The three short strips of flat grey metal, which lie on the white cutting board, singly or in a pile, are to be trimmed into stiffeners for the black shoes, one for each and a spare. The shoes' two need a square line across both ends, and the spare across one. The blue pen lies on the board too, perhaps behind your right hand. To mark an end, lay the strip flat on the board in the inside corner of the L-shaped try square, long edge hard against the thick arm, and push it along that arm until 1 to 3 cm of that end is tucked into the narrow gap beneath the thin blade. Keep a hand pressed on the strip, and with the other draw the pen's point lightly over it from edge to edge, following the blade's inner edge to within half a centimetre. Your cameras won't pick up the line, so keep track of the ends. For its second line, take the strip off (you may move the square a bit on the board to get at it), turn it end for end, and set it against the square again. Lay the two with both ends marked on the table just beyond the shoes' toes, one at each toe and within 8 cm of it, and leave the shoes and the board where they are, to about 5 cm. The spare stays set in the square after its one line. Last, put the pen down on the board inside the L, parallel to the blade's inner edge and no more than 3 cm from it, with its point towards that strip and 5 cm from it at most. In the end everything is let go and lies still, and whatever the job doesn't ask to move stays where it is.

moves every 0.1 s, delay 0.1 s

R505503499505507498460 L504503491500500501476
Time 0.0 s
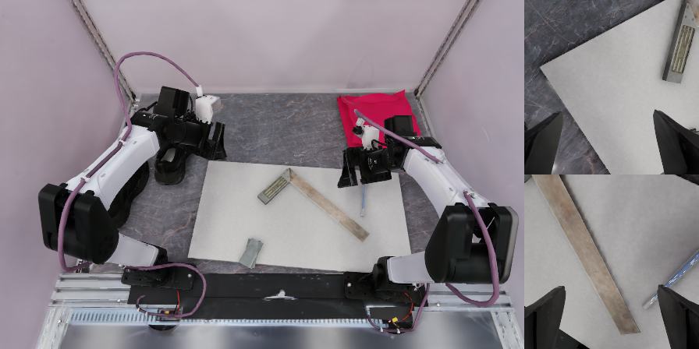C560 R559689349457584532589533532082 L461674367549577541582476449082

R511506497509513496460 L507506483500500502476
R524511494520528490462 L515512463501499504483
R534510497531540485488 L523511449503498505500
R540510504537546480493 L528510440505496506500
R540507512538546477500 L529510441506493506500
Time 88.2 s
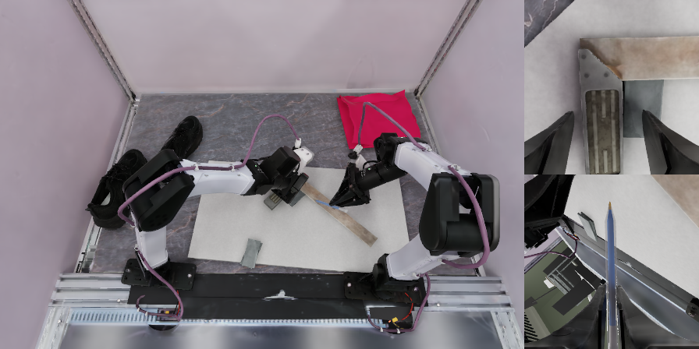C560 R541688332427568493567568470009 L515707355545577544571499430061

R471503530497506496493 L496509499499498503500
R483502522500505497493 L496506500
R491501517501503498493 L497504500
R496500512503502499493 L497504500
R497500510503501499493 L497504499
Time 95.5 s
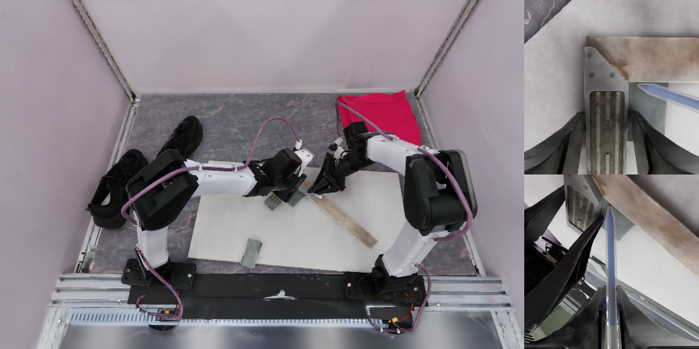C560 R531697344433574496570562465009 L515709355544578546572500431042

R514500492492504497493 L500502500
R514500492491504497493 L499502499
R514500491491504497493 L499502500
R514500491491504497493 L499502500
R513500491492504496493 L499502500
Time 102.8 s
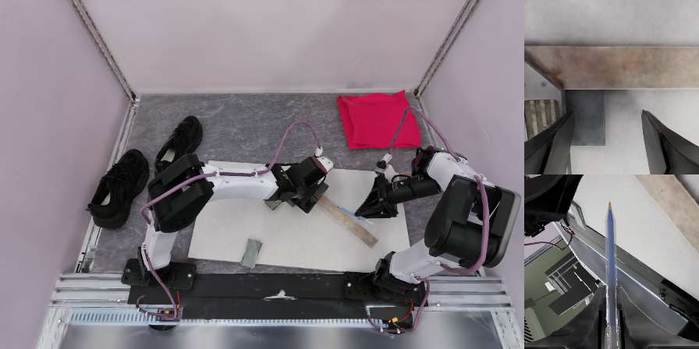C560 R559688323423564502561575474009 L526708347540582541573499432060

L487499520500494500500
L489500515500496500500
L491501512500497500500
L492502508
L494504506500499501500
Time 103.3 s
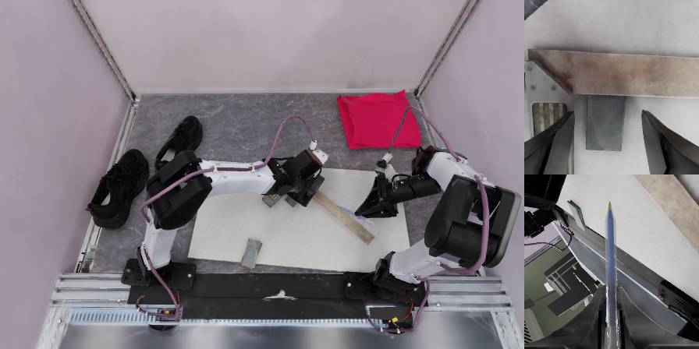C560 R559688323423564502561575475009 L525707351539582543576498435060

L495506503
L495509501500500502500
L496510499499500503500
L496512498499501503500
L496510499
L496507501
L496504501
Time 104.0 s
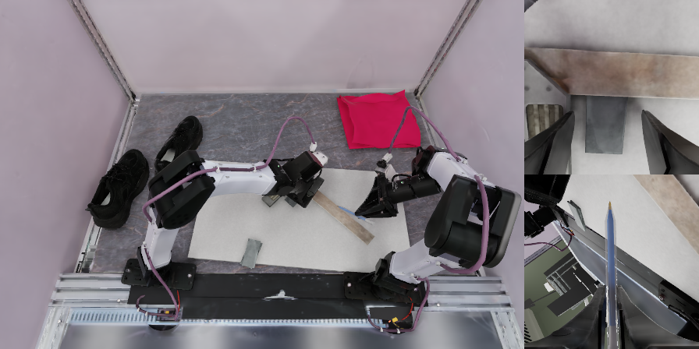C560 R559688323423564502561575475009 L524709351538583542576498435060

L496504501
L496504501
L496504502
L496504501
L497504500
L497504499
L498503499
L498503499
L498503499
L498503499
L498503499
L498502499
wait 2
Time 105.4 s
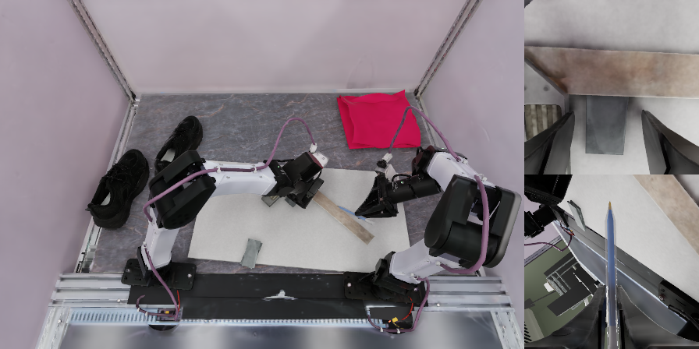C560 R559688323423564502561575475009 L524710350538583542575499434060

hold
L499501500500499500462
L499501500500499500462
L499500499500500500474
L498501499499500501486
L499501499499500501486
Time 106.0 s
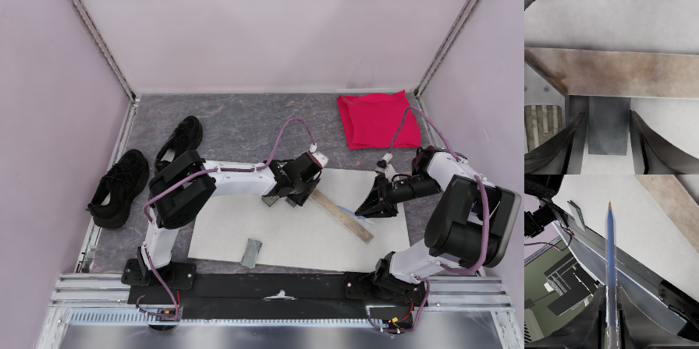C560 R559688323423564502561575475009 L524710351538582542575499434038

L499500499499500501486
L497499498
L496499496
L492497492
L487495487
L484486483
L482477481
L485462481
L492447482
L498441487501498495490
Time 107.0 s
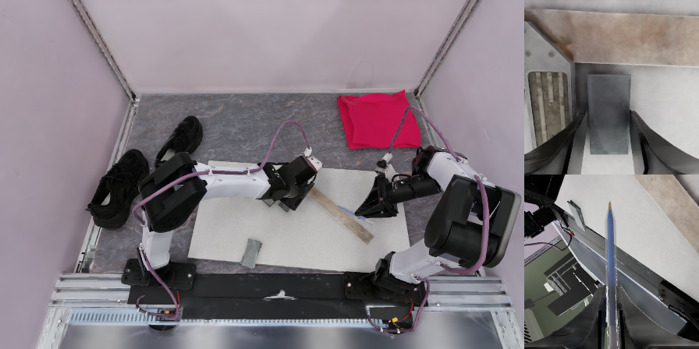C560 R559688323423564502561575475009 L516708345532586539575502433037

L503439493503498493490
L500445510505496491490
L493452524506495490490
L479455543507493489490
L467455558509491488490
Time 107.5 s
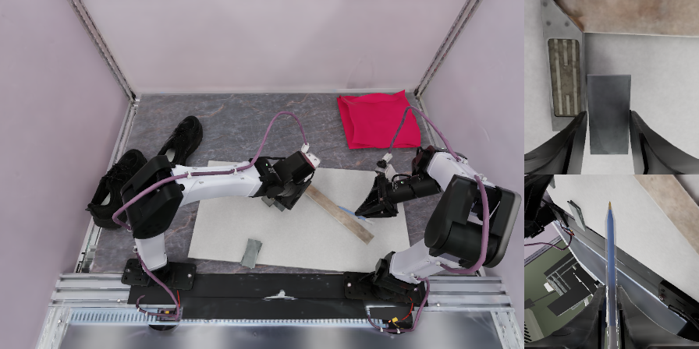C560 R559688323423564502561575475009 L513699344532586540576503435037

L457457566510491488490
L458457566511493488490
L463457564512496488490
L465456564513497488490
L465455565514497488490
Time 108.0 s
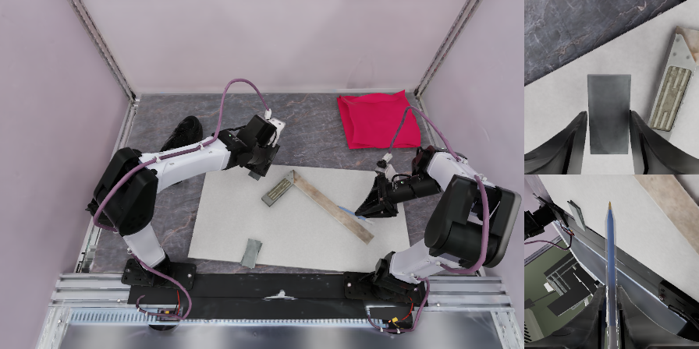C560 R559688323423564502562575475009 L490692371527581552587503450037

L465453566515497488490
L465452569516498489490
L467451573517498489490
L468456577516498491490
L467467578513498493490
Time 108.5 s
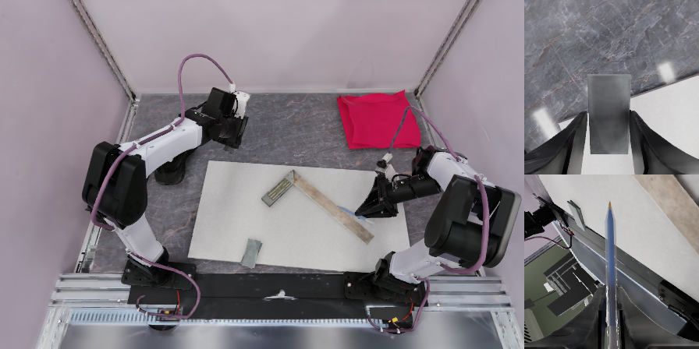C560 R559688323423564502562575475009 L469685393524575562592503461037

L465477575510498495490
L462480573510497495490
L461478572510497496490
L459476572510497496490
L459476572509497497490
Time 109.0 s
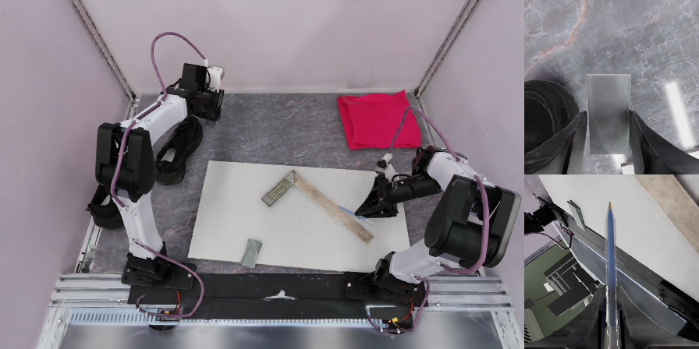C560 R559688323423564502562575475009 L452687417518573566595503470037

L458477571508497497490
L464485560506497498490
L470493549504498498490
L484507529500500498490
L495516517498502498490
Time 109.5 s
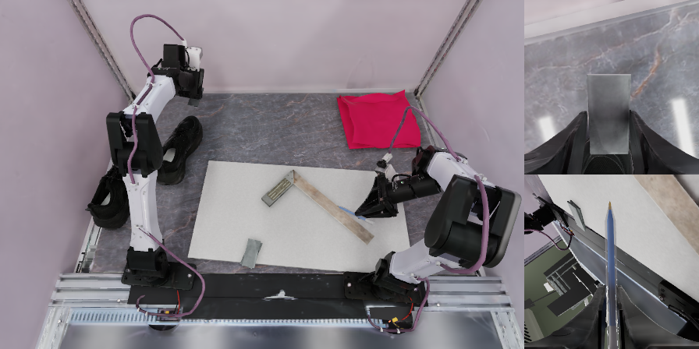C560 R559688323423564502562575475009 L434689440511572569598505480037

L503519508497503497490
L505517507498504497490
L505506510501503497490
L505497512504503497490
L505492513505503497490
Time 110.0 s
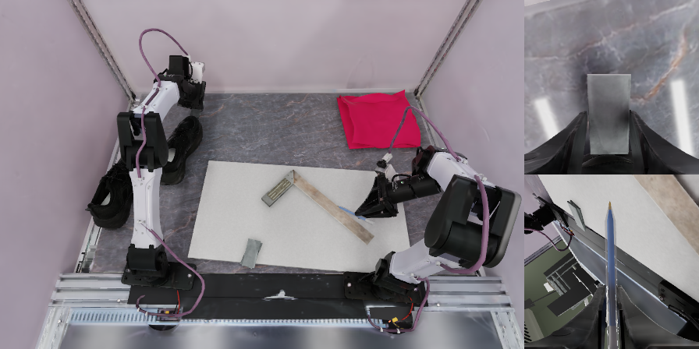C560 R559688323423564502562575475009 L433707439510581558598503479037

L505492513505503497490
L505496513504503497490
L505499512504503497490
L505496513504502497490
L505492513505502497490
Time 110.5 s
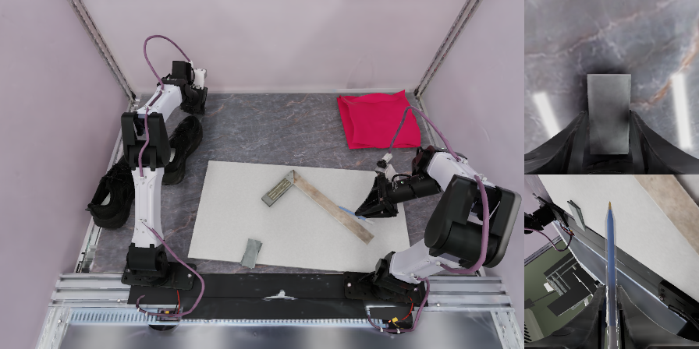C560 R559688323423564502562575475009 L433712438510583555598502479037

L505489513506502496490
L505491512505502496490
L505491512505502496490
L505492512505502497490
L505491512505502497490
L505491512505502497490
L505491512505502497490
L505492511505502497490
L504492510504502497490
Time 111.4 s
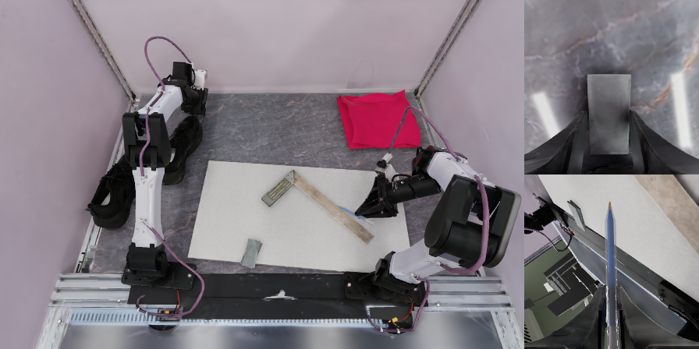C560 R559688323423564502562575475009 L433713439511583555598502479037

L503492508504502497490
L502492507503501498490
L501492505503501499490
L499492504
L498493503
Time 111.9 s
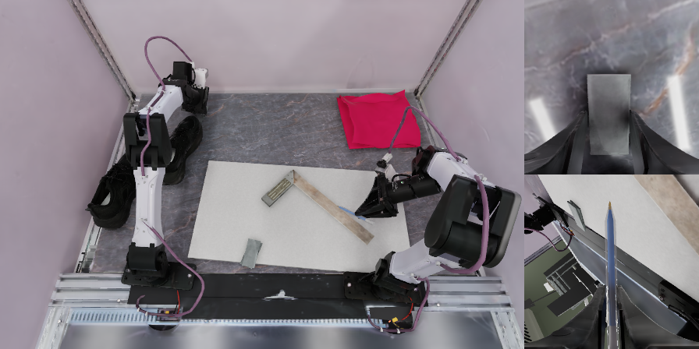C560 R559688323423564502562575475009 L435713440514581557597500477037

L498493502
L498494502
L499494501
L499494501
L499495501
L500495501
L499495501
L499496500
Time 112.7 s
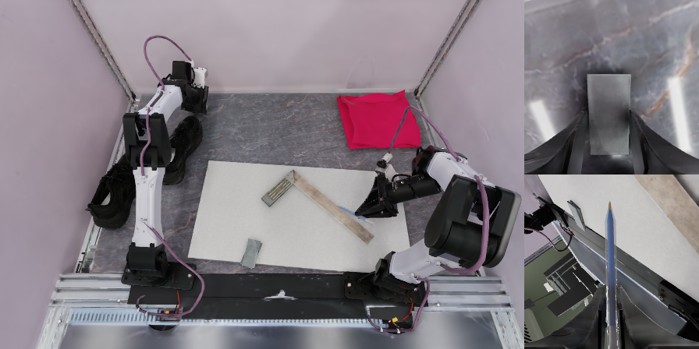C560 R559688323423564502562575475009 L434712441514580558597500476037

L500497500
L499497499
L500497499
L500497499
L500497499
L500498499
L500498499
L500498499
L499498499
L500498499
L500498499
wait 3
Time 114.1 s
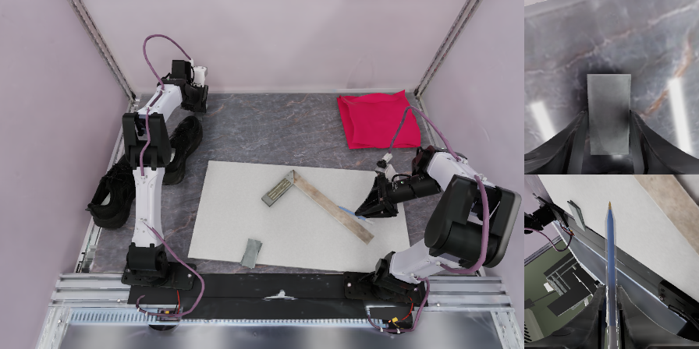C560 R559688323423564502562575475009 L434711441514580558597500477037

L500502499
L500502500
hold
hold
L500503500499500500516
L500504500499500500516
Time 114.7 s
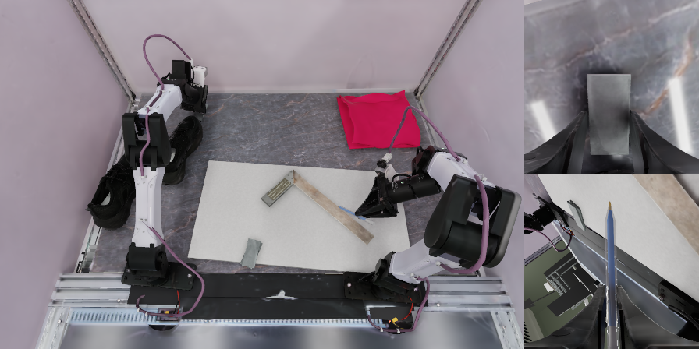C560 R559688323423564502562575475009 L434711441514580558597500477037

L500503500499500500514
L500503500
L500491501502500500500
L500480503504499500500
L500464504507500499500
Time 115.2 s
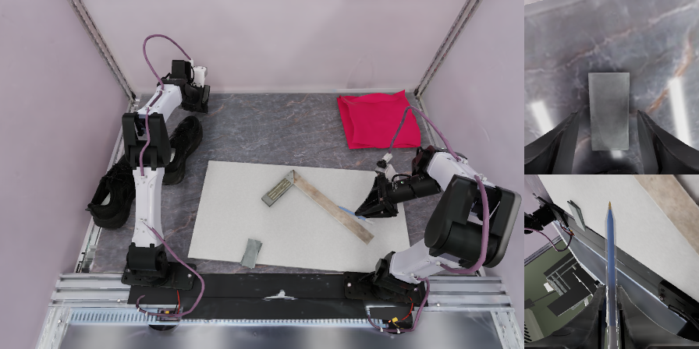C560 R559688323423564502562575475009 L434710441514580559597501477052

L500451506509500499500
L501455504508500499500
L502465502506500499500
L505480491503500499500
L509489481502500499500
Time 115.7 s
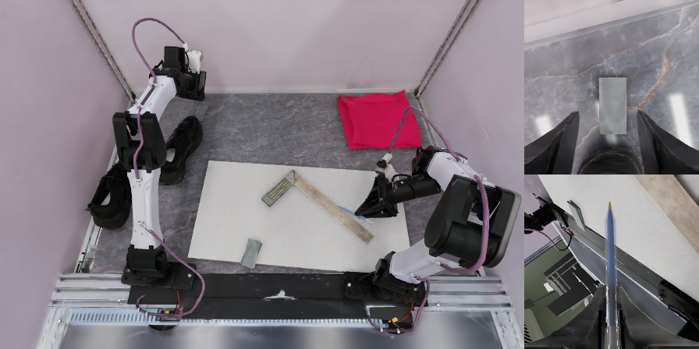C560 R559688323423564502562575475009 L434694443514573567597503477052

L514490467
L518482462503500499500
L522475462506499498500
L526473462507499497500
L526475463506499497500
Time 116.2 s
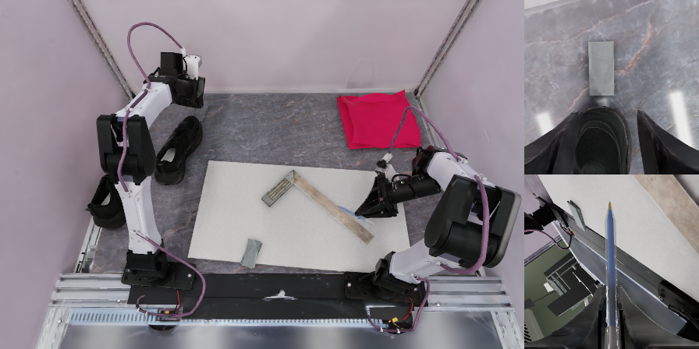C560 R559688323423564502562575475009 L437687428514572568597503477052

L524479463505499497500
L522485460503498497500
L523489456502498497500
L526495449500498496500
L528499443498498495500
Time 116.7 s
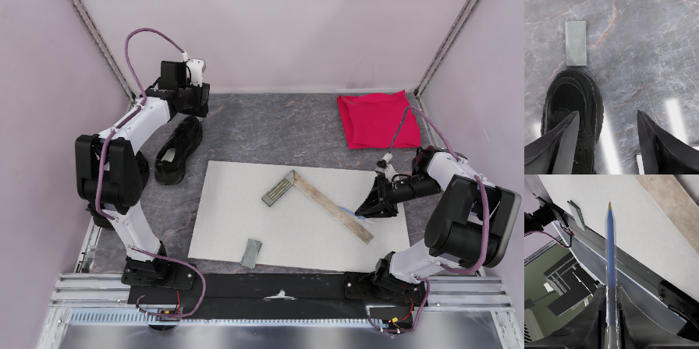C560 R559688323423564502562575475009 L445676410516566573597503476052

L530504436497498493500
L531508432495498493500
L532511429494498493500
L532512429493498493500
L530515427491497493500
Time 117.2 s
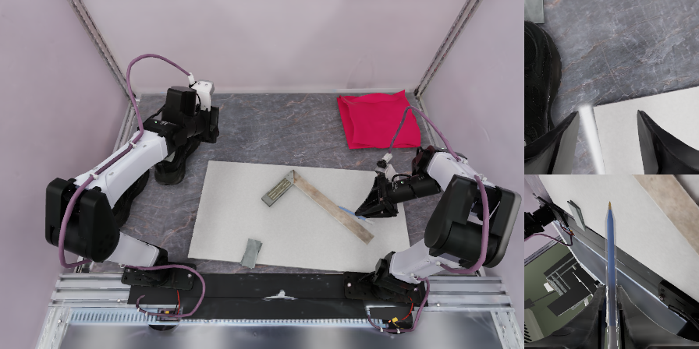C560 R559688323423564502562575475009 L457672383523564574596496473052

L528518425490496494500
L526519424489495495500
L525520424488495496500
L522524425487494498500
L520529427486493501500
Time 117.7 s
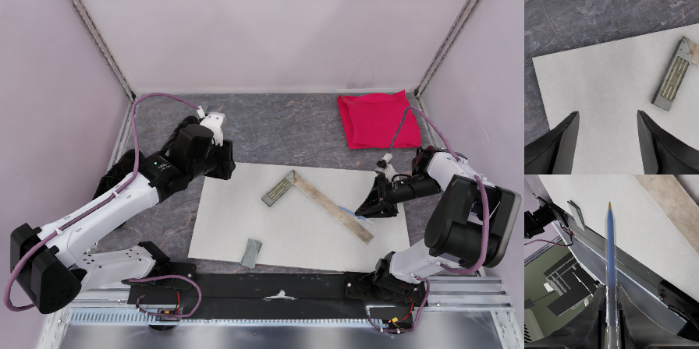C560 R559688323423564502562575475009 L472671350535563570593483468052

L517539428484492508500
L514547431483491513500
L511553433482490518500
L510555435483489521500
L509551442485489520500
